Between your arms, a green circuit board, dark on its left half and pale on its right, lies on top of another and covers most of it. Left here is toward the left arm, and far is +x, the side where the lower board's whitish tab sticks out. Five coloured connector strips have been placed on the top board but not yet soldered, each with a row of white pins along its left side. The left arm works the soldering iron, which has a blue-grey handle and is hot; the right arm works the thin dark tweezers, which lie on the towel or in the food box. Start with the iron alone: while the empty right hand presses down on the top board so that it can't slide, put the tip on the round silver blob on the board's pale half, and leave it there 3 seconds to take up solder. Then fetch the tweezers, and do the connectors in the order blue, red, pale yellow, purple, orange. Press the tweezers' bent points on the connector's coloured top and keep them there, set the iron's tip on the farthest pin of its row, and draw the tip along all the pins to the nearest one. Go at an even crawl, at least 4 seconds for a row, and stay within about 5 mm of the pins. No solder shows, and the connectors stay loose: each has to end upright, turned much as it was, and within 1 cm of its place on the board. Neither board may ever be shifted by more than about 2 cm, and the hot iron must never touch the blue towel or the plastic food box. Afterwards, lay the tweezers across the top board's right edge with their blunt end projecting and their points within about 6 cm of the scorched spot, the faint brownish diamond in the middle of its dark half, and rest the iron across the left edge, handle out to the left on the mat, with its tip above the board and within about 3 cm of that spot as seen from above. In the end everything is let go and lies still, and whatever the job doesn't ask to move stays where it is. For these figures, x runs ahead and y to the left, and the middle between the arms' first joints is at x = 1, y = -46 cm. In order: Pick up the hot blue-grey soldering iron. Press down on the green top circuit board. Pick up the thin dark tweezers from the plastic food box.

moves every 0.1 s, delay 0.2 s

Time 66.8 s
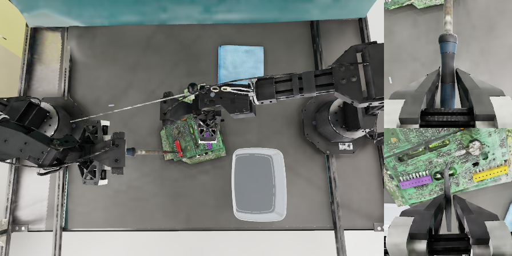C579 R508680293506600499505501600005 L446667265530595511508509401018

R511497519500505499495 L543497529496462497490
R507502508 L547499530496463497490
R504504503 L545500527497468497490
R502503502 L541501524497473497490
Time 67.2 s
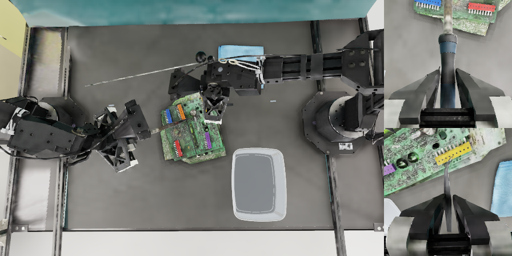C579 R513681301509600498514500599005 L459666276526595519552503415018

R501501502 L526502514498485499490
R500498502 L515502508499494500490
R500497502 L505505503500502503490
R501497503 L501507501499506504490
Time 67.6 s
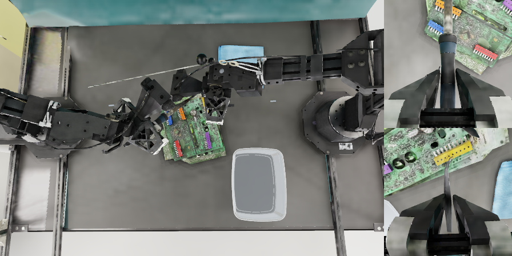C579 R514682301509600498514500599005 L468667283522595523570501429018

R500497503 L500506502499508505490
R499496503 L500506502499507504490
R500496502 L500505501500505503490
R499497501 L501503501500503502490
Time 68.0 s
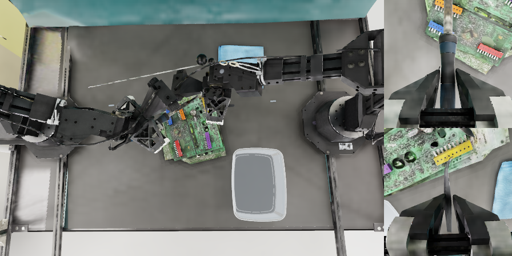C579 R514682301509600498513500599005 L468670284518596521563505423018

R500498501
hold
L501499499
hold
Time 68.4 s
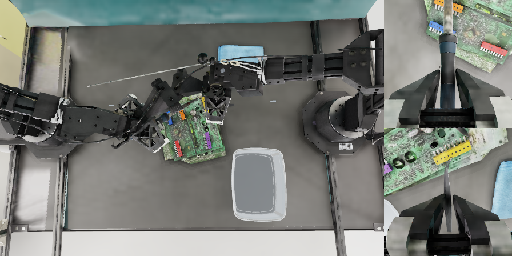C579 R514682301508600498514500599005 L468671284517596520561506421018

L501498499
L501499499
L502498500
L501499499
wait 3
